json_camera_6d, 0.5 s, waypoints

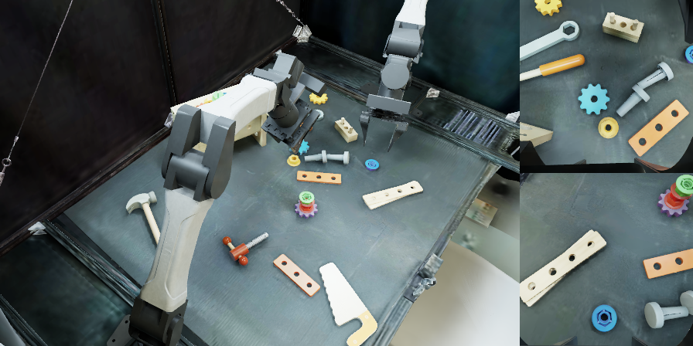R 294 -72 1110, -19 95 25, -94 -25 23, 58. L 66 -68 1072, 35 27 90, 73 52 -44, 52. Camera 833, 0 -67 -74
{"right": {"position": [0.294, -0.072, 1.110], "rotation": [-0.277, 0.196, -0.941, -0.942, -0.247, 0.226], "gripper": 0.058}, "left": {"position": [0.066, -0.068, 1.072], "rotation": [0.585, -0.811, 0.013, 0.730, 0.519, -0.444], "gripper": 0.052}}

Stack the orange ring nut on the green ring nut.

{"right": {"position": [0.291, -0.068, 1.113], "rotation": [-0.285, 0.176, -0.942, -0.936, -0.263, 0.234], "gripper": 0.058}, "left": {"position": [0.073, -0.059, 1.104], "rotation": [0.598, -0.801, -0.031, 0.689, 0.534, -0.489], "gripper": 0.052}}
